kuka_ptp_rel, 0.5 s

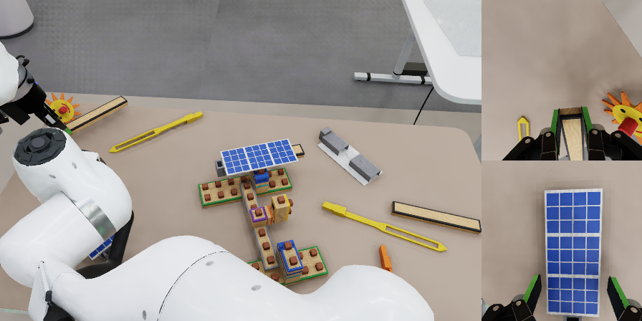R joints -93 -53 145 -64 27 121 3, 355 320 37, 13 15 -98, 79 -62 1, 88. L joints -12 14 24 -116 -26 136 -110, 627 490 64, 20 -16 -97, 64 77 0, 31. Camera 7 -29 738, 63 5 -77, 8 -100 0

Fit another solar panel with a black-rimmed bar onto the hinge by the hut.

R: PTP_REL {A1 -0.43, A2 -1.31, A3 0.46, A4 0.54, A5 0.39, A6 0.85, A7 -0.03}
R: GRIP(87.1)
L: GRIP(0.3)
